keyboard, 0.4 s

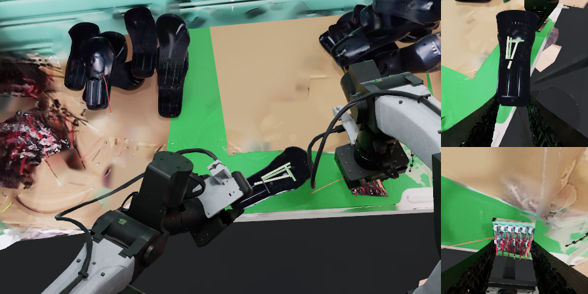R 183 834 247, 5 99 -16, 96 0 28, 54. L -55 791 200, 60 73 32, 48 -1 -87, 43. Camera 850, -9 93 36, 100 9 0

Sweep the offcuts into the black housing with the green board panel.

R> x40 L> a7 f21 w15 q2 x43
